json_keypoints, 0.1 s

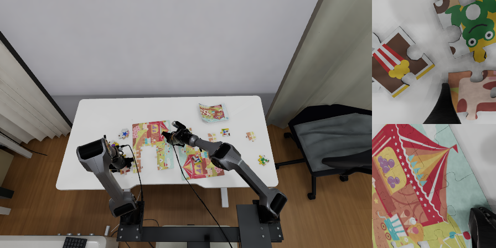R 394 152 15, 31 37 -87, -35 -81 -47, 0. L 232 400 13, 1 0 -100, 34 -94 0, 51. Camera -142 33 1144, 50 2 -87, -1 -100 -2
{"right": {"points": [356.2, 107.0, 120.2, 397.3, 159.8, 20.2, 390.2, 143.7, 10.7]}, "left": {"points": [231.0, 399.9, 132.7, 243.7, 367.2, 12.6, 219.5, 433.7, 12.7]}}

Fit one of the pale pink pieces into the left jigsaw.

{"right": {"points": [353.8, 105.7, 111.6, 393.2, 157.1, 10.1, 386.1, 140.8, 1.0]}, "left": {"points": [229.9, 399.2, 131.7, 240.9, 368.4, 11.6, 218.1, 430.6, 11.8]}}
